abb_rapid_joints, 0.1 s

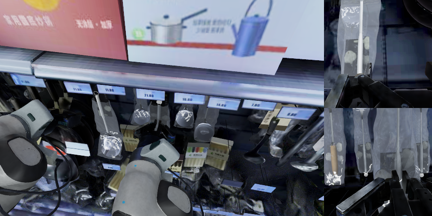R joints -21 -69 72 -160 13 183 55, 418 14 1129, 98 1 -22, 0 100 4, 12. L joints 23 -70 -22 -171 -63 152 51, 401 326 1138, 85 -4 -53, 4 100 0, 84. Camera -10 -68 1605, 72 11 -69, 16 -99 0
T_ROB_R: MoveAbsJ [-21.4,-69.3,72.1,-159.7,12.9,182.7,55.0], vmax, fine, tool0;
T_ROB_R: g_MoveTo 11.5;
T_ROB_L: MoveAbsJ [22.6,-70.2,-21.8,-171.2,-63.4,151.9,50.8], vmax, fine, tool0;
T_ROB_L: g_MoveTo 83.9;

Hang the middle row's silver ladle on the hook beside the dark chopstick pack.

T_ROB_R: MoveAbsJ [-17.5,-67.2,67.4,-166.5,11.2,186.0,50.1], vmax, fine, tool0;
T_ROB_R: g_MoveTo 0.3;
T_ROB_L: MoveAbsJ [24.2,-70.1,-22.8,-170.8,-64.6,150.7,51.6], vmax, fine, tool0;
T_ROB_L: g_MoveTo 84.2;
